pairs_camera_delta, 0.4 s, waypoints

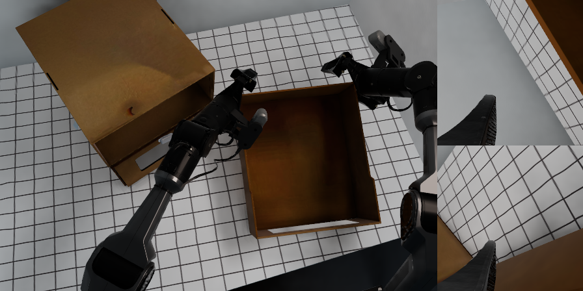R 284 -149 905, -45 -16 88, 73 51 46, 100. L 49 -118 877, 43 -50 75, -40 64 65, 100. Camera 968, 0 -38 -92

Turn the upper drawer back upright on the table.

R: position x=-19 y=+17 z=+51 rotation rx=-5.0 ry=-3.7 rz=+0.5 | L: position x=+32 y=+31 z=+48 rotation rx=-7.6 ry=+3.5 rz=-1.3 grip=-1
